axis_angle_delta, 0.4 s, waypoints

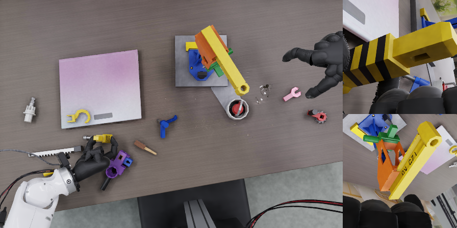R 448 -262 390, -40 67 -63, -92 -30 26, 73, tips -18 -97 203, -8 -192 200, -3 -123 118, 10 -123 107, 23 -120 99. L 393 261 62, 84 -22 -50, -19 -98 11, 40, tips -28 115 199, -25 166 198, -27 122 116, -12 121 111, 6 120 104. Camera 347 50 1167, 8 -1 -100, -16 -99 0

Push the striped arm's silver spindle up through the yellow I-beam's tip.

right position: 0.0 0.0 0.0; gripper: 7.5; thumb: 0.1 0.0 0.0; index: 0.1 0.1 0.0; little: 0.0 0.0 0.0
left position: 0.6 -0.3 -0.9; rotation: -0.04 0.30 -0.95 0.5; gripper: 3.0; thumb: 0.5 0.5 -0.2; index: 0.3 -0.5 -0.2; middle: 0.0 0.0 0.0
